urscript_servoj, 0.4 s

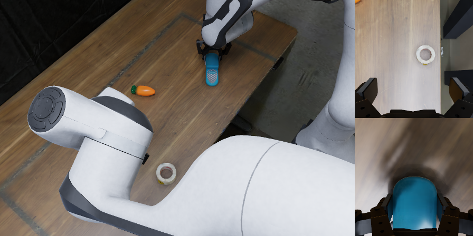R joints -7 26 -6 -132 6 157 -6, 508 -371 24, 0 0 -100, -83 -56 0, 50. L joints -6 -25 10 -144 -18 117 57, 400 219 309, 0 -34 -94, -100 -1 1, 85. Camera 110 414 986, 31 -42 -86, -81 -59 0
servoj([-0.1233, 0.4495, -0.0967, -2.2993, 0.0968, 2.7426, -0.1120]) # right
rq_move(106) # right
servoj([-0.0965, -0.4423, 0.1771, -2.5206, -0.3072, 2.0377, 0.9899]) # left
rq_move(0) # left

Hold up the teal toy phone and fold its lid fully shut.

servoj([-0.1533, 0.3321, -0.0605, -2.2743, 0.1865, 2.5427, -0.1511]) # right
rq_move(227) # right
servoj([-0.1170, -0.4078, 0.1450, -2.4904, -0.3316, 2.0533, 0.9573]) # left
rq_move(23) # left
